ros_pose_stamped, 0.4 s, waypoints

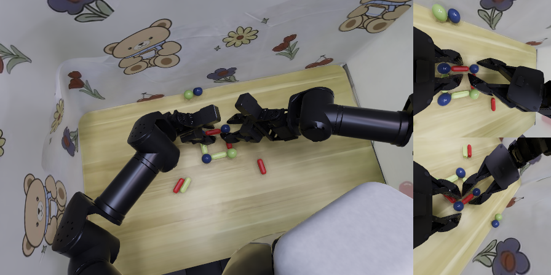R 416 4 26, 30 52 -80, 75 -65 -13, 47. L 414 49 15, -1 -54 -84, -100 1 0, 29. Camera 197 125 956, 21 -5 -98, -22 -97 0
right_pose: {position: {x: 0.4161, y: 0.0038, z: 0.0261}, orientation: {x: -0.871, y: -0.376, z: -0.254, w: 0.187}}
right_gripper: {position: 0.0470}
left_pose: {position: {x: 0.4143, y: 0.0492, z: 0.0146}, orientation: {x: 0.674, y: -0.683, z: 0.199, w: 0.201}}
left_gripper: {position: 0.0290}

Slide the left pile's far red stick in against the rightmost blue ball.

right_pose: {position: {x: 0.4129, y: -0.0091, z: 0.0729}, orientation: {x: -0.875, y: -0.365, z: -0.258, w: 0.185}}
right_gripper: {position: 0.0483}
left_pose: {position: {x: 0.4136, y: 0.0601, z: 0.0684}, orientation: {x: 0.677, y: -0.677, z: 0.206, w: 0.202}}
left_gripper: {position: 0.0311}
